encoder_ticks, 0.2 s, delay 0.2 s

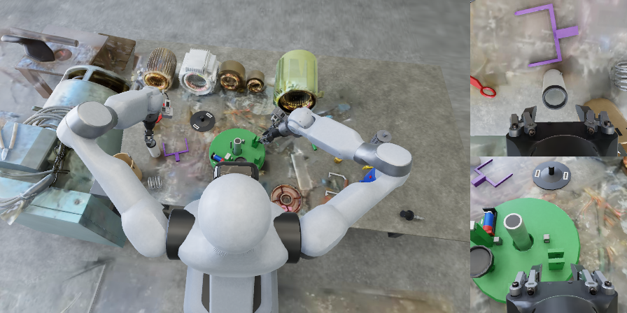R joints 29 39 -76 96 72 -41 -21, 534 -118 139, 26 43 -87, 85 -53 0, 47. L joints -59 -52 126 -82 -39 28 55, 510 405 141, -3 26 -97, -99 -11 1, 64. Camera -170 2 1291, 46 0 -89, 2 -100 1
2376,2489,1178,3137,2869,1578,1810,47,1371,1451,3477,1117,1606,2367,2671,64

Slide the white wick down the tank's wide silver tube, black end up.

2376,2489,1178,3137,2869,1578,1810,48,1380,1428,3503,1118,1562,2366,2629,65
